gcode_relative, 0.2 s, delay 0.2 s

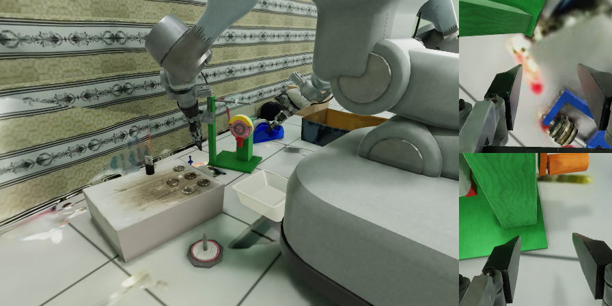R 376 -204 156, 63 15 -76, 26 -96 4, 43. L 514 59 118, 8 -32 -94, -70 66 -29, 44. Camera -261 684 518, 64 -65 -40, -71 -70 0

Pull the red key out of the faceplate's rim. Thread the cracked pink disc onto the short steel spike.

T1 G91 G1 X7.9 Y26.9 Z-5.9 A3.0 B-7.8 C1.5 S29.6
T2 G91 G1 X-20.5 Y-12.4 Z12.5 A-9.0 B5.6 C8.3 S77.8
